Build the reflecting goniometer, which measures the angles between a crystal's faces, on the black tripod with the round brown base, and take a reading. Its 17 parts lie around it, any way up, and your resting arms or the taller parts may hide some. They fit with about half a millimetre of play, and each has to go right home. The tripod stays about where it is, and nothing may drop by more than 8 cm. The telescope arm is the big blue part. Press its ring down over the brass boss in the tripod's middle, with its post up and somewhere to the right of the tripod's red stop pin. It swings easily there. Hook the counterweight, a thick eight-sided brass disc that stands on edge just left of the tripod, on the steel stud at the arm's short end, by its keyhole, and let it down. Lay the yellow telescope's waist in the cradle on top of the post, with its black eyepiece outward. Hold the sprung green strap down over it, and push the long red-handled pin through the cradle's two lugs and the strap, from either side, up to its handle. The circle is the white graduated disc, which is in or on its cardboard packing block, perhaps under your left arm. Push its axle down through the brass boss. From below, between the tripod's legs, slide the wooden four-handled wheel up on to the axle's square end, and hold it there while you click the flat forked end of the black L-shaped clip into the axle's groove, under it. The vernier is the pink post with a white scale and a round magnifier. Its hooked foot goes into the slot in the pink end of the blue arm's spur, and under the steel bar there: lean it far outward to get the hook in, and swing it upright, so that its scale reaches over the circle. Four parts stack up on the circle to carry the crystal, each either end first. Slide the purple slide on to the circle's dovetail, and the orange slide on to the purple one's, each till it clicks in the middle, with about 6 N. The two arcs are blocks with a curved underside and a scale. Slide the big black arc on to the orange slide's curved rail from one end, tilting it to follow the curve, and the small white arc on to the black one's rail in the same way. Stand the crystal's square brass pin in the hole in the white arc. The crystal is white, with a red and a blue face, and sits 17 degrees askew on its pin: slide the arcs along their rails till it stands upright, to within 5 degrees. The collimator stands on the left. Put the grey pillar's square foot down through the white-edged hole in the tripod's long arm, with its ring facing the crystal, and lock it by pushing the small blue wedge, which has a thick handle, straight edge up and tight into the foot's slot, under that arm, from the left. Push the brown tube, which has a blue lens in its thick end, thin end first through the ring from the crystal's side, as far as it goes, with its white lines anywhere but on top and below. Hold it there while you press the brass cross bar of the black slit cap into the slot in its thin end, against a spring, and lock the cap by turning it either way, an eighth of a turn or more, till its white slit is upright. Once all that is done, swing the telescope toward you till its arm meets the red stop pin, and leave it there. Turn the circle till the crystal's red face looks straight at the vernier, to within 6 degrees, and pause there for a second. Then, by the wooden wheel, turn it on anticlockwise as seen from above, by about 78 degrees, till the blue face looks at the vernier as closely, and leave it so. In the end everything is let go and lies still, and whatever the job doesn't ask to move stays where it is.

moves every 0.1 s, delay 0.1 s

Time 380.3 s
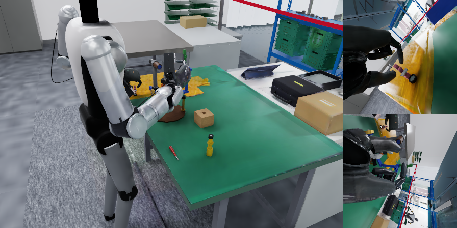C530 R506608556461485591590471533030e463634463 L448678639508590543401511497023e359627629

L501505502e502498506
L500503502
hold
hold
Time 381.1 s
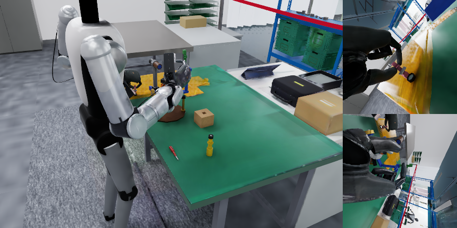C530 R506608556461485591590471533030e463634463 L449679639508590543401511497008e359627630

L500500500500500500495
L500500500500500500495
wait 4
L500493500
L500485500
L500481501
L500481501
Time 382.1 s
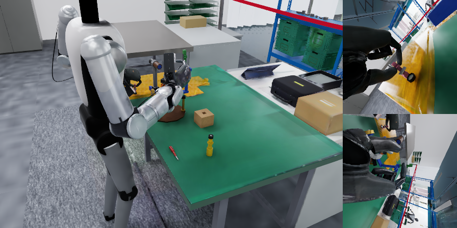C530 R506608556461485591590471533030e463634463 L449676639508590543401511497008e359627631

L500489501
L500496501
hold
hold
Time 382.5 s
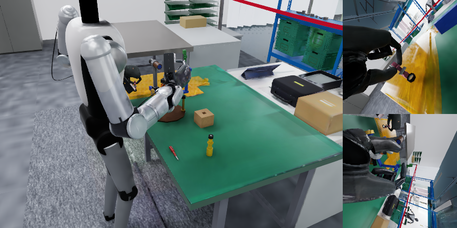C530 R506608556461485591590471533030e463634463 L449672639509590543401511497008e358626632

L502485496496501498495
L505472491493502496495
L508465490492502494495
L505479493495501497495
L505478494495501497495
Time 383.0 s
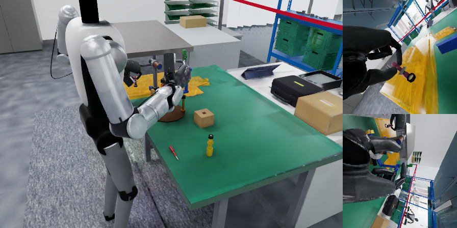C530 R506608556461485591590471533030e463634463 L450662636514593534401515498008e357625633

L506471490492502496495e501505490
L509463489491502494495e503507488
L505478493494500496495
L505478494494501496495
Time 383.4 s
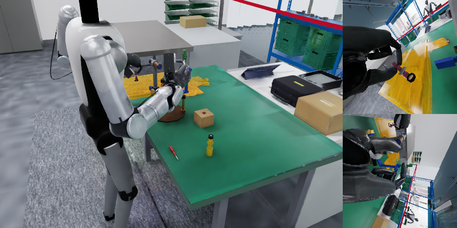C530 R506608556461485591590471533030e463634463 L453651632520595524402521498008e358627630

L506472490492502495495
L509464489491502494495
L506477493494501496495e510508490
L507476494494501495495e512509488
